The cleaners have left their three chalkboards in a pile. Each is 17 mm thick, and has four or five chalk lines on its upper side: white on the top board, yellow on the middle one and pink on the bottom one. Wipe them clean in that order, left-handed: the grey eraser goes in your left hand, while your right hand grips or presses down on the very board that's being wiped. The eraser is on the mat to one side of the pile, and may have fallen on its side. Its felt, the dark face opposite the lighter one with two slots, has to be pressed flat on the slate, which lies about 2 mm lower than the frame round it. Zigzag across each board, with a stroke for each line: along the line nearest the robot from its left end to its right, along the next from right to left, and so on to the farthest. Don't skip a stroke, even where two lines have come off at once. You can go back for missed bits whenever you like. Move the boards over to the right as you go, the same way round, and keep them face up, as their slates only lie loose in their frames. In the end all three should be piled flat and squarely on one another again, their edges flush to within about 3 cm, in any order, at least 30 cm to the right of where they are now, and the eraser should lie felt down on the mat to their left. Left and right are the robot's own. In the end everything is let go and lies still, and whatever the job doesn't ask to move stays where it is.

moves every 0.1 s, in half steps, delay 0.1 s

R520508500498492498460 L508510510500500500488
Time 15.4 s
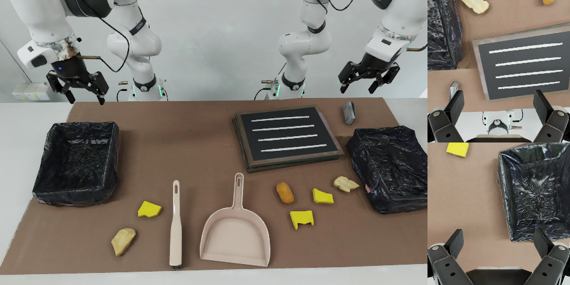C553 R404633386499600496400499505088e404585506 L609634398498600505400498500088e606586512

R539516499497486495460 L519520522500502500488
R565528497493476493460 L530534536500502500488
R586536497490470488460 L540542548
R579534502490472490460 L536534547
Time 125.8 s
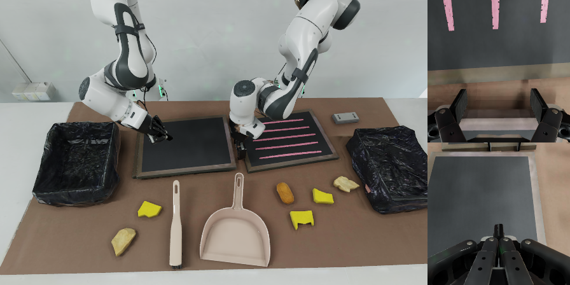C553 R457689397561579508513500401000e408586501 L523720402502600499512499401081e597600478

L461518489e480520478
L462516487501502504500
L457516488503504505500
L457516490503504505500
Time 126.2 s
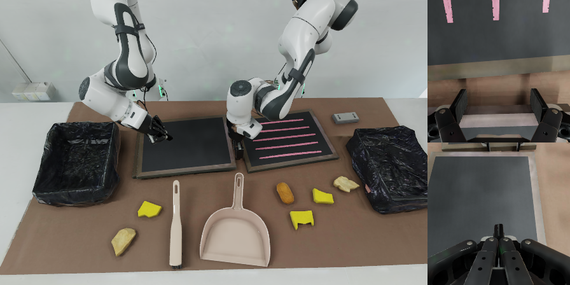C553 R457689397561579508513500401000e408586501 L521720402503600498510498401081e596601478

L463516489505502505500
L461518489505502507500
L461518491505502507500
L463518491503502507500
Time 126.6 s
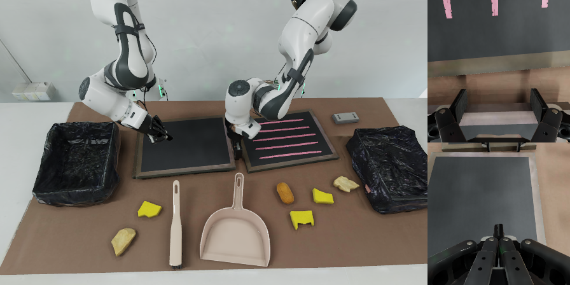C553 R457689397561579508513500401000e408586501 L520720401503600498510498401081e595601478

L463518491503502507500
L465518492503502507500
L465518492503502507500
L465518492503502507500
L467518494503502505500
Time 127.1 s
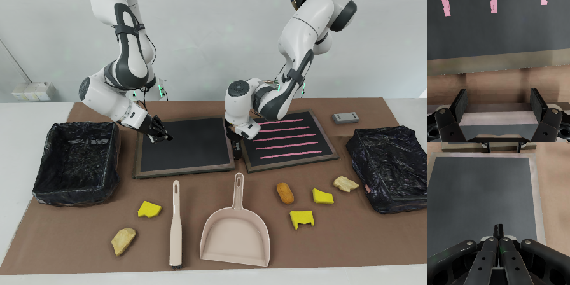C553 R457689397561579508513500401000e408586501 L519720401503600498510498401081e595601477

L472514495503502505500
L482508497
L494502497
L502496498
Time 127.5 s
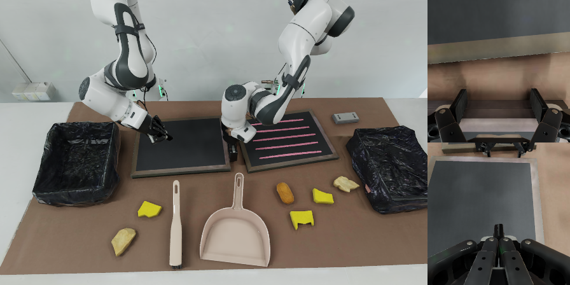C553 R457689397561579508513500401000e408586501 L515723401501600500509500400081e593604474

L502492500
L502492500
L502492500
L502492500
L502492500
L502492500
L502492500
L502492500
L508468501
L514444502
L535424506
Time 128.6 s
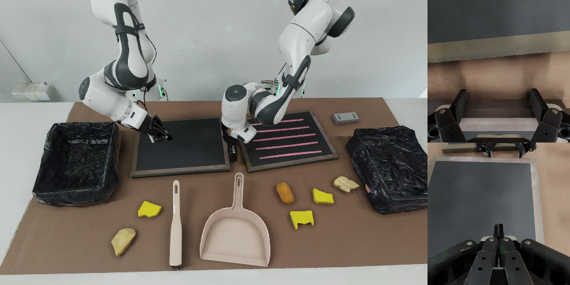C553 R457689397561579508513500401000e408586501 L515721400500600499509499400081e594603475

L555418512
L572424517
L597446525503498492500
L612464532505498493500
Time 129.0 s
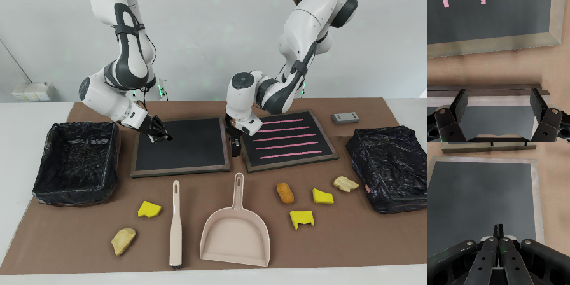C553 R457689397561579508513500401000e408586501 L519707398497600498508498400081e596598482

L622476536505498493500
L602490534505498493500
L602498542504498491495
L603504551503498492495
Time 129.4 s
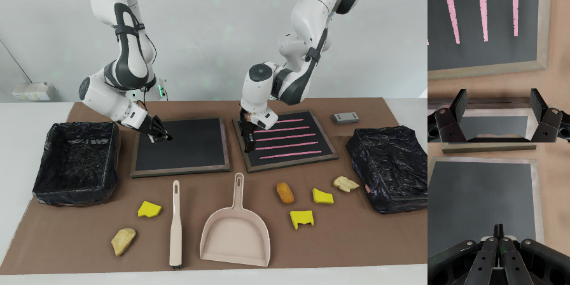C553 R457689397561579508513500401000e408586501 L530702399497600498508498400081e598593490

L610506556503498492495
L595506547501498494500
L599506550501496494500
L600510554501496494500
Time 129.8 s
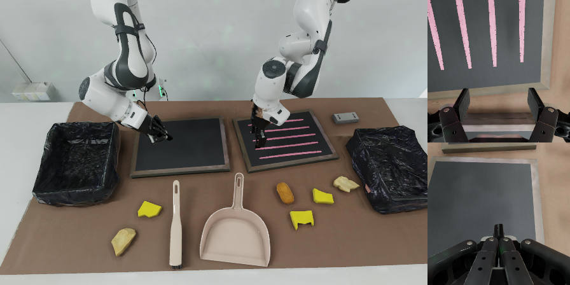C553 R457689397561579508513500401000e408586501 L542701404498600499508499400076e598589501

L610512558501496494500
L595512547501496494500
L599510550499496494500
L600510552499496494500
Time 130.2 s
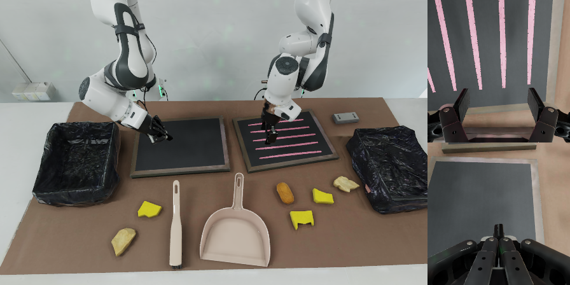C553 R457689397561579508513500401000e408586501 L553702409498600500508500400076e597587510

L608510558501496494500
L593510549501496494500
R513502498 L594508551
R525502494 L596510554
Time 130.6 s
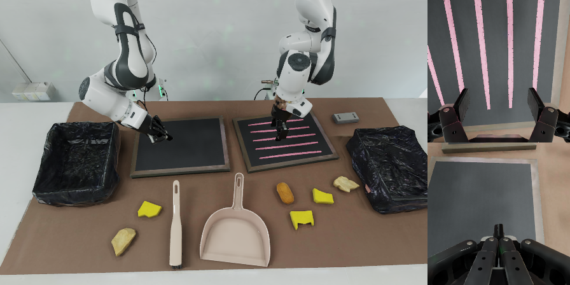C553 R457689397561579508513500401000e408586501 L563702413499600499509499400076e595586517

R538504493 L604510557
R534504490 L587510550
R548506482 L588508552
R559508478 L590508557
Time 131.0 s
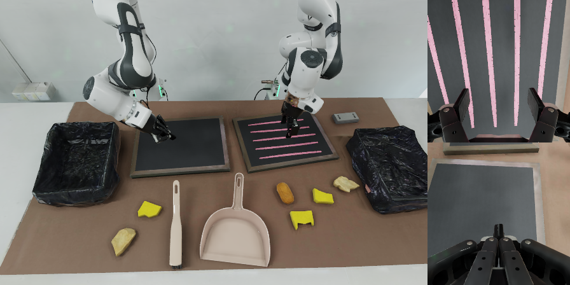C553 R460689398561579508514500401000e409586501 L574702417500600499509499400076e594586524

R572512474 L599510562
R559510476 L582510555
R568512471503498496500 L582510555
R575510465 L585508558
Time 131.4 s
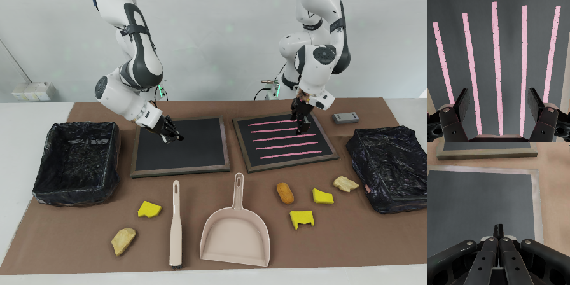C553 R469691398559580507514499401000e407587498 L586703423500600499509499400076e594586531

R592510460503498494500 L595510561502496500500
R578508463503500492500 L578510554
R582510462503500492500 L579510557
R582512460503502492500 L581510559
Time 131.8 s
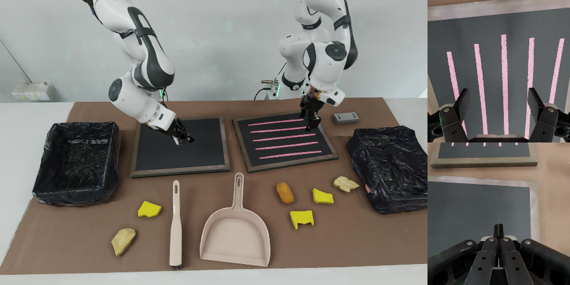C553 R478691396559581508515499401000e404589493 L596703427500600499509499400076e594586536

R593512458503502494500 L590510563
R578512461503502494500 L575508556
R582514462503502494500 L579508559
R585516458 L583508561503496496500
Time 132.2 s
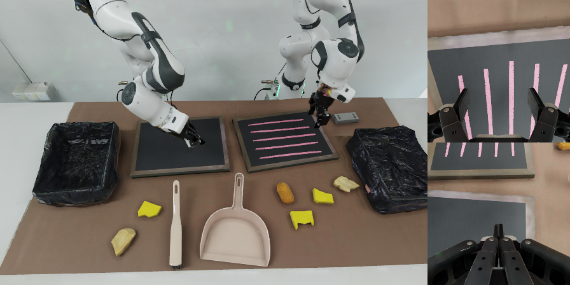C553 R489692394559580509516499401000e402592486 L607703431499600498510499400076e594587540

R595516456 L594510567503496496500
R580516459503502496500 L579510561503498494500
R584520460 L581510561505498495500
R587522457503502494500 L582510563505498495500
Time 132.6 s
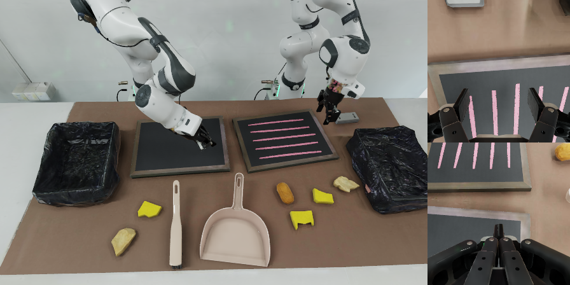C553 R501693392559580510517500401000e403596479 L619703436499600498511498401076e593588543

R596524454 L592510567505498497500
R581524457 L575510560
R585526456503502496500 L576510562
R587528455 L578510565505500497500
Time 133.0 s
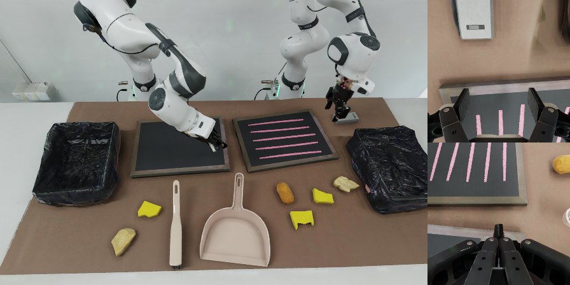C553 R512693390559580510518499402000e406600472 L630703441499600497512498401076e593588545

R598530452 L587510568505500497500
R583530458 L570510561505500497500
R582536460 L570512561505498497500
R581540457 L572512562505498497500
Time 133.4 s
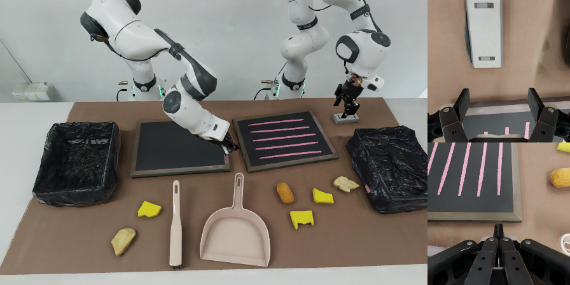C553 R523693388559580511519499402000e411605467 L641703446499600497512498401076e593589545

R581540455503504496500 L578512565505498497500
R570540458 L565512558
R556550461 L558516553
R541558465 L548518547
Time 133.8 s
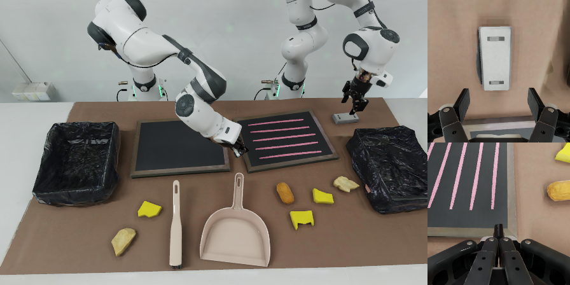C553 R531694386560579511520499402000e415609463 L650703450500600497513497401076e593588545

R530562467502506500500 L543520544506500499500
R528560468502506500500 L537522543506500499500
R526556470500506500500 L534522538506500499500
R523550472500508500500 L526522535508500499500
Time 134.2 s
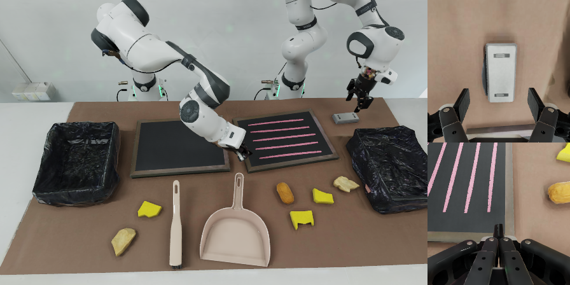C553 R534698385560579512521499402000e417612461 L656703453500600496513496401076e593588545

R521550473502508500500 L519528532508500499500
R517552475502508500500 L515534529508500499500
R515554474502506500500 L514540527508500499500
R514556476500506500500 L514544527508500501500
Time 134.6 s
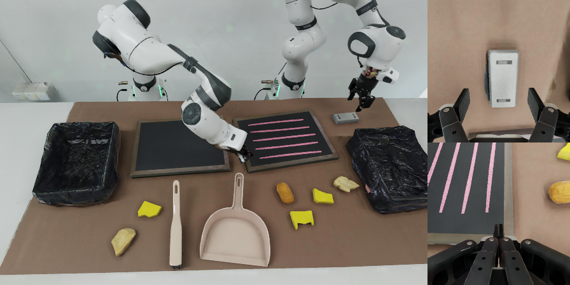C553 R535700385560579512520500402000e418613460 L658703455501600496513496401076e593588545

R514552476500506498500 L512542526508500501500
R514548476500506498500 L510534526508500501500e507494475
R514542478 L508528526508500501500
R514538478 L506524523508500501500
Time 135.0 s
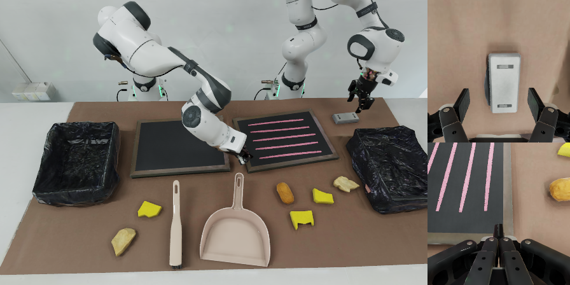C553 R535702384560579512520500402000e418615459 L659706455501600496513496401076e594588543

R514536478 L502522521508500501500
R514536478 L500522520508500501500
R513536484 L501520518506500501500
R512532492 L502514513
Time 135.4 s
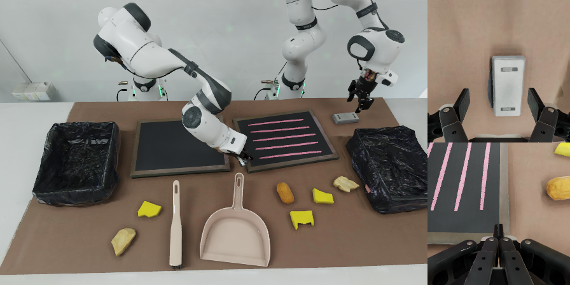C553 R535704382560579510519498402000e418616458 L660708457500600498513498401076e594588542

R509524497 L503508507
R506512501 L502502502
hold
R498494502
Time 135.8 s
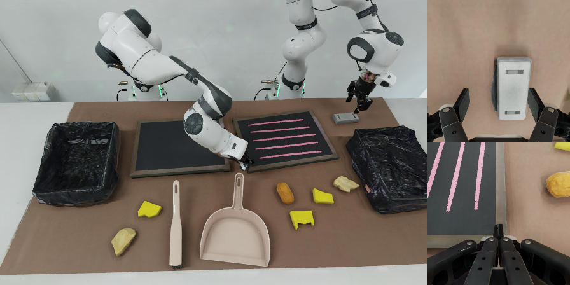C553 R537708381561578511518500402000e418620455 L660709458500600499513499401076e595587541

R495494503
R495496505
R493498505
R493498505
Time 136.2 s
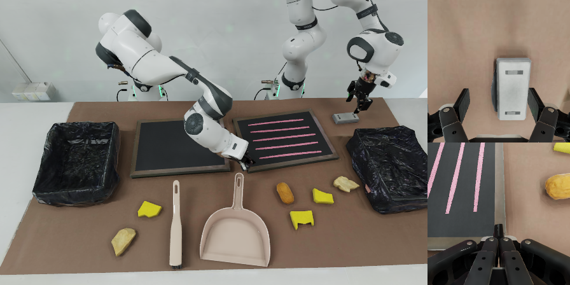C553 R537707381562578511517500402000e418620455 L660709458500600500512499401076e595587541

R491498505
R491498505
R493498505
R493498505
R493500505
R493502505
R493504507
R493504505
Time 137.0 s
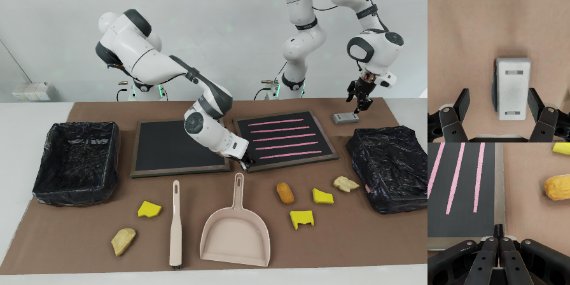C553 R537707381561578510518499402000e418619455 L660709458500600499512499401076e595587541

R493502503
R494502501
hold
hold
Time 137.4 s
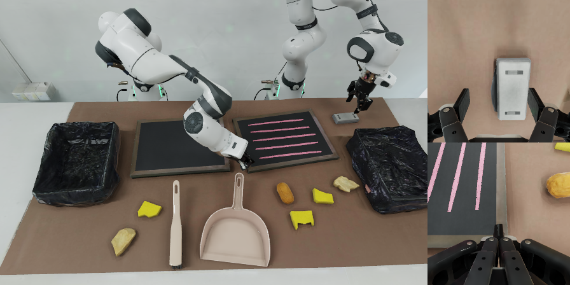C553 R536707382561579511518500402000e418619455 L660709458500600499512499401076e595587541

hold
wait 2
L490508486500498500500
L481520470500496500500
L476540461500494500500
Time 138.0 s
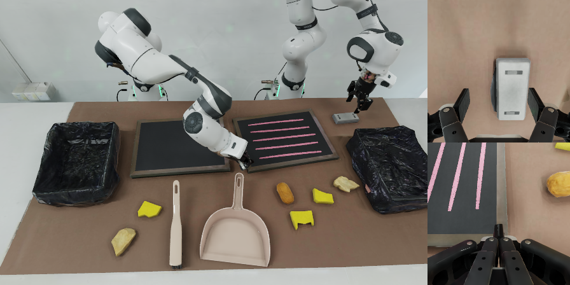C553 R536707382561579511518500402000e418619455 L660709457501600499513499401076e595587541

L473562457
L480570466503496505500
L486572475503498509500
L491556482503498509492
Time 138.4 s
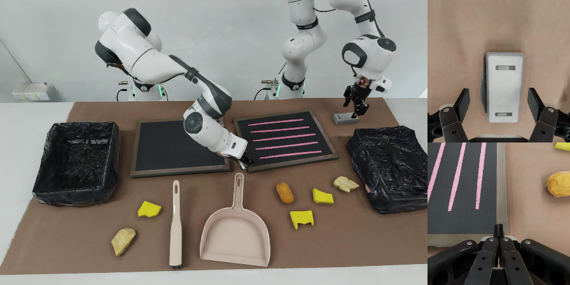C553 R536707382561579511518500402000e418619455 L657714454504600498515498401076e596586538

L495538485503498509492
L494524487501498508492
L494514487501498506500
L495512485501498506500
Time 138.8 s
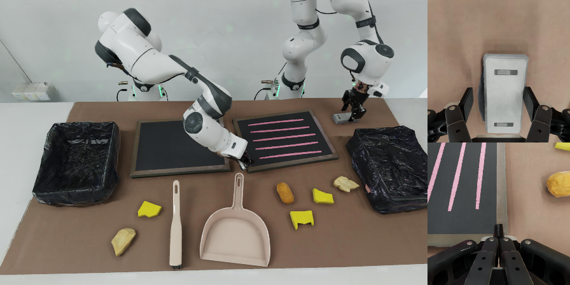C553 R536707382561579511518500402000e418619455 L657719453503600500515499401068e599585533

L495512485501498506500
L495510485501498506500
L498510487
L500506490
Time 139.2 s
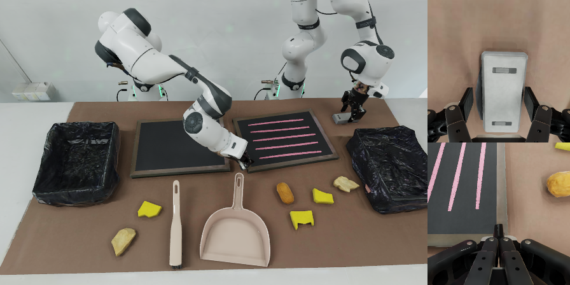C553 R536707382561579511518500402000e418619455 L656719453501600500516499401068e600585532

L501504494
L502500498500502500491
L502498500498502500491
L500496502498502500491
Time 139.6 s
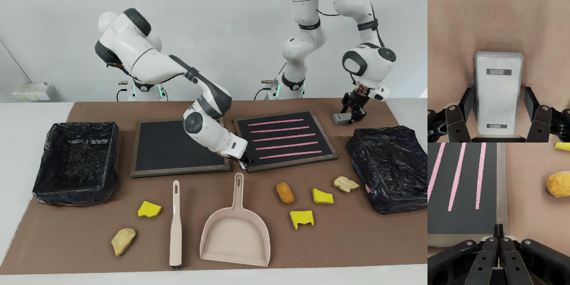C553 R536707382561579511518500402000e418619455 L656720451500600500517500401064e602585530

L499496504
L499496504
L499496504
L499496506
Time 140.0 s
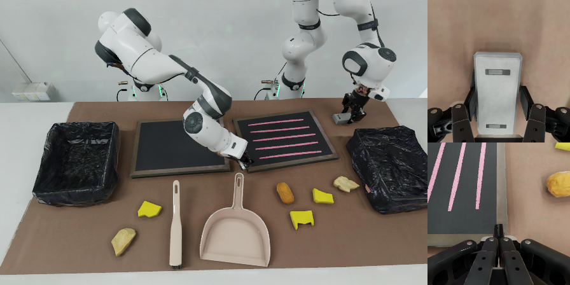C553 R536707382561579511518500402000e418619455 L656720451500600500516500401059e602585529

L499496506
L499496506
L499496506
L499496504500500500460
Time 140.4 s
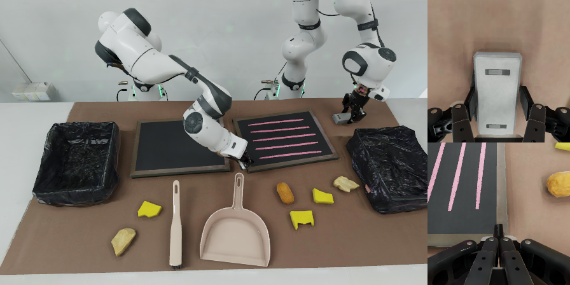C553 R536707382561579511518500402000e418619455 L656720451500600500516500401059e602585530

L499496504500500500460
L497498506500500500460
L497500506500500500460
L497500504500500500460
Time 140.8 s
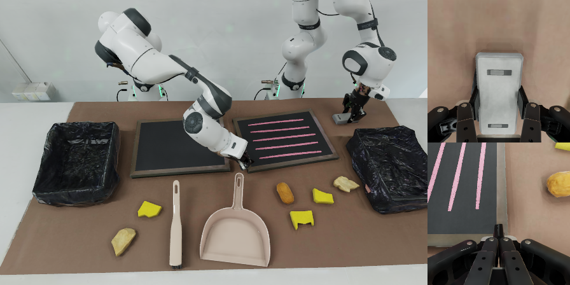C553 R536707382561579511518500402000e418619455 L656720451500600500516500401049e602585530

L500500502500500500460
L500500500500500500460
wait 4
R500506500 L500482498
R500512502 L500464498
R498518502500500502500 L494438499
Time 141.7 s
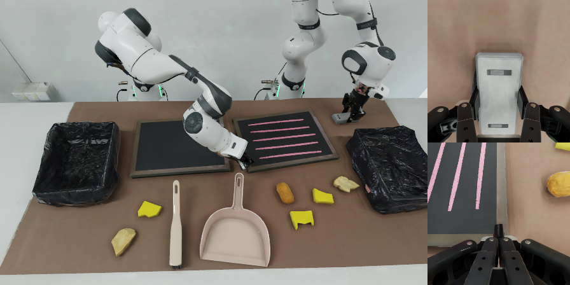C553 R536707382561579511518500402000e418619455 L656720452500600499516499401049e601585532

R497526504 L490418498
R495530503 L462424495
R496532501 L435440490
R496528499 L432464492
